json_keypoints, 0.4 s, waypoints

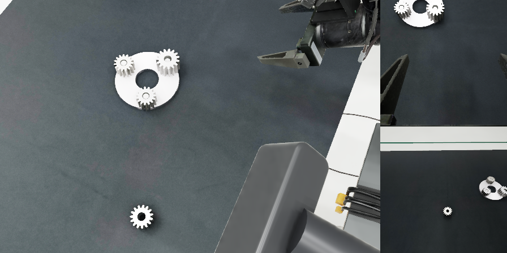R 272 0 200, 79 -1 -62, 1 -100 2, 95. Camera 253 363 659, 15 -33 -93, -90 -43 0
{"arm": {"points": [177.6, 0.8, 273.8, 271.7, 57.2, 198.5, 272.5, -57.6, 201.2]}}

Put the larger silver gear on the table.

{"arm": {"points": [344.7, 23.8, 222.9, 419.7, 84.4, 131.2, 425.8, -30.3, 132.4]}}
